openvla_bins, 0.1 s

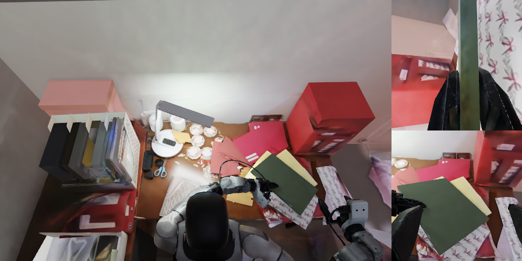R 461 231 755, -5 -55 84, 100 -6 2, 82. L 345 246 975, 96 13 26, -27 73 63, 11. Camera 1084, -2 -53 -85

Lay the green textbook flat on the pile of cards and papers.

128 128 128 128 128 128 255 128 128 128 128 128 127 0
